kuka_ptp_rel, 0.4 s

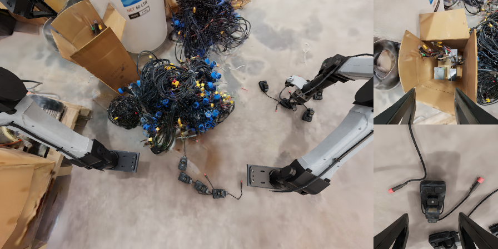R joints -25 145 96 -42 0 -74, 399 -507 71, -1 1 -100, 76 -64 -2, 62. L joints 25 116 133 -80 18 65, 435 472 466, 52 -10 -85, -61 -74 -29, 50. Camera 49 -2 738, 23 7 -97, 10 -99 -4

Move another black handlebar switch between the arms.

R: PTP_REL {A1 0.38, A2 2.76, A3 -0.94, A4 3.48, A5 -0.33, A6 1.31}
R: GRIP(62.1)
L: GRIP(49.9)
